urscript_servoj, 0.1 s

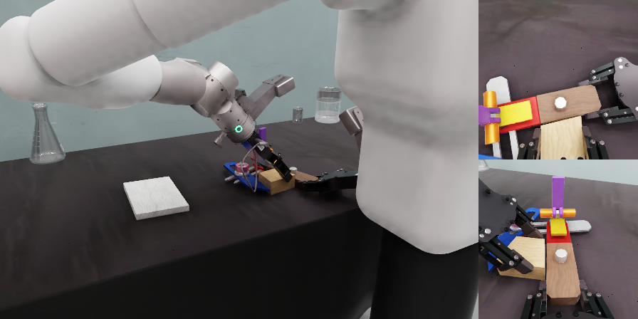R joints 18 46 -89 -114 37 -8 -61, 352 -70 13, 90 28 -34, 30 -95 0, 42. L joints -60 43 88 -100 -44 32 -26, 389 -13 32, 9 -65 -76, -99 -14 0, 55. Camera -321 454 366, 83 -44 -34, -46 -89 0
servoj([0.3196, 0.7984, -1.5607, -1.9901, 0.6426, -0.1403, -1.0696]) # right
rq_move(108) # right
servoj([-1.0395, 0.7487, 1.5418, -1.7398, -0.7648, 0.5511, -0.4485]) # left
rq_move(61) # left

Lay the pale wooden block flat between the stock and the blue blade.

rq_move(255) # right
servoj([-1.0420, 0.7346, 1.5420, -1.7138, -0.7612, 0.5440, -0.4596]) # left
rq_move(205) # left
